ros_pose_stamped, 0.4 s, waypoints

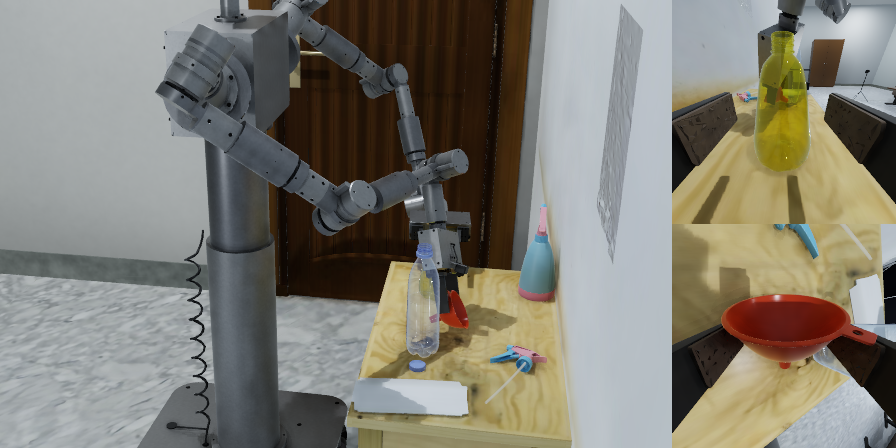R 512 -117 62, 21 -46 -86, -25 -88 41, 76. L 475 120 102, 9 -100 0, -100 -9 0, 77. Base. Camera 584 -1804 931, -17 91 -38, 98 18 0
right_pose: {position: {x: 0.5124, y: -0.1168, z: 0.0622}, orientation: {x: 0.959, y: -0.100, z: 0.135, w: 0.228}}
right_gripper: {position: 0.0759}
left_pose: {position: {x: 0.4746, y: 0.1204, z: 0.1017}, orientation: {x: 0.522, y: -0.478, z: 0.522, w: 0.476}}
left_gripper: {position: 0.0769}
base: {forward: 0.0000, left: 0.0000, turn_left: 0.000}

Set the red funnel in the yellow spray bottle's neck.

right_pose: {position: {x: 0.5101, y: -0.1152, z: 0.0662}, orientation: {x: 0.959, y: -0.097, z: 0.136, w: 0.228}}
right_gripper: {position: 0.0743}
left_pose: {position: {x: 0.4747, y: 0.1204, z: 0.1016}, orientation: {x: 0.519, y: -0.477, z: 0.525, w: 0.478}}
left_gripper: {position: 0.0780}
base: {forward: -0.0006, left: -0.0001, turn_left: -0.001}
